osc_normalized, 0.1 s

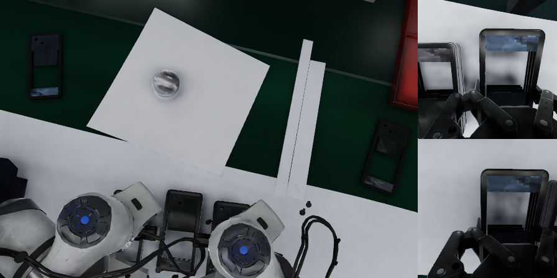R 320 -62 20, -2 0 -100, -13 99 1, 78. L 292 148 20, -6 0 -100, -12 99 1, 78. Camera 346 -15 898, 20 5 -98, 24 -97 0

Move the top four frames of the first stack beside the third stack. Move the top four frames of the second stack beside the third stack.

[0.001, 0.001, -0.003, 0.000, 0.000, 0.000, 0.15, 0.000, 0.000, 0.000, 0.000, 0.000, 0.000, 0.14]
